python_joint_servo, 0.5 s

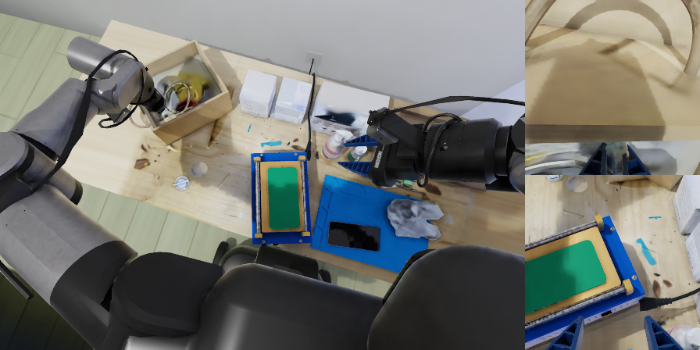R joints -101 -76 85 -123 64 -39 67, 322 -5 288, 5 64 -76, 100 -8 0, 40. L joints -36 78 -41 -73 -106 -59 115, 422 543 85, 23 18 -96, 47 84 27, 9. Camera 127 127 769, 21 5 -98, 27 -96 1
right.servo_j([-1.763, -1.329, 1.487, -2.149, 1.124, -0.686, 1.171])
right.gripper.move(0.040)
left.servo_j([-0.624, 1.354, -0.713, -1.269, -1.849, -1.031, 2.004])
left.gripper.move(0.009)

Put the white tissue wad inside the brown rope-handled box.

left.servo_j([-0.627, 1.350, -0.713, -1.268, -1.852, -1.034, 2.002])
left.gripper.move(0.030)
